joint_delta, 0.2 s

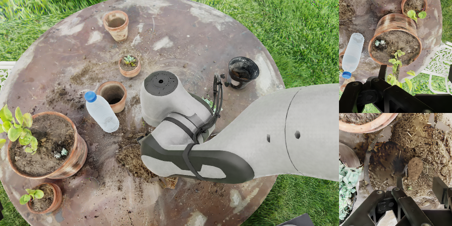R joints 20 13 12 -130 3 144 13, 451 -7 108, -2 8 -100, -26 96 8, 50. L joints 4 -64 8 -161 3 126 6, 344 366 389, 48 -1 -88, -2 100 -2, 89. Camera 220 34 841, 39 -14 -91, -34 -94 0

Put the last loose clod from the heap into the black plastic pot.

R505502501503502497511499
